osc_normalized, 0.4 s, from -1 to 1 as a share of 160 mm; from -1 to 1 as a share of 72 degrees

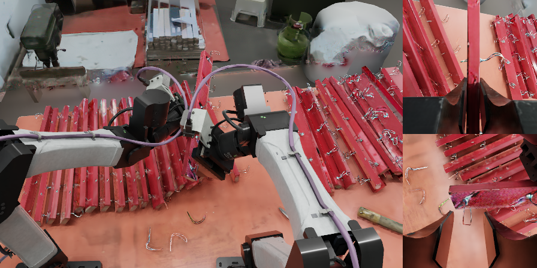R 202 -106 177, 21 75 -63, 97 -23 5, 41. L 353 -95 177, 81 -50 -31, -22 -75 62, 15. Camera -182 -95 764, 63 -2 -78, -3 -100 0

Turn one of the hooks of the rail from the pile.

[0.003, -0.001, 0.000, 0.000, 0.000, 0.000, 0.08, -0.004, -0.002, -0.004, -0.002, 0.004, 0.001, 1.00]
